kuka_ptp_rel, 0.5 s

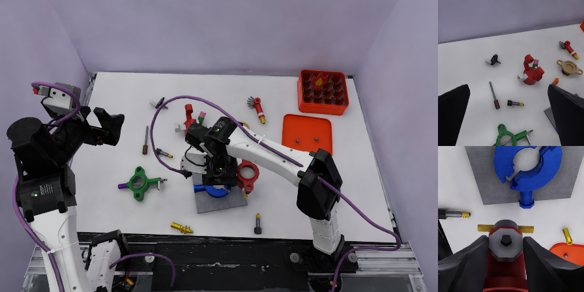R joints 55 113 102 -78 0 -38, 214 -25 136, 1 2 -100, 100 7 1, 36. L joints 18 46 69 -31 35 -1, 260 286 400, 95 -29 -13, -29 -95 8, 87. Camera -166 15 965, 51 0 -86, 0 -100 0

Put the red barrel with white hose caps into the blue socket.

R: PTP_REL {A1 3.98, A2 3.13, A3 3.05, A4 0.50, A5 -0.03, A6 -16.53}
R: GRIP(0.0)
